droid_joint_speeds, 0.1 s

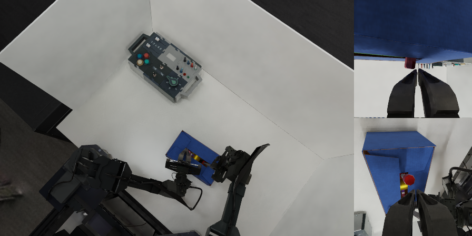R joints 14 16 8 19 82 94, 330 -136 191, -34 26 -90, -94 -14 31, 0. L joints -68 28 14 61 71 51, 315 -10 144, 73 38 -56, -45 89 2, 0. Camera 205 -39 1269, 17 13 -98, 64 -77 1

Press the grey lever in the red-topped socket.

[-0.03, -0.06, -0.05, -0.22, 0.11, 0.07, 1.00, -0.16, -0.17, -0.10, -0.14, 0.24, 0.17, 1.00]
